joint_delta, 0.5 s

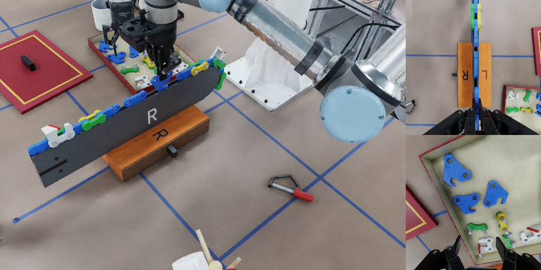R joints 33 -93 109 -49 112 -174, 369 -335 72, 12 28 -95, -91 41 0, 78. L joints -34 -152 -90 -70 -112 -65, 454 -27 226, 1 1 -100, 0 -100 -1, 8. Camera 936 621 904, -47 -46 -75, -75 66 7

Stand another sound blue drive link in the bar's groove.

R500500500500500500499 L503505505490501497492
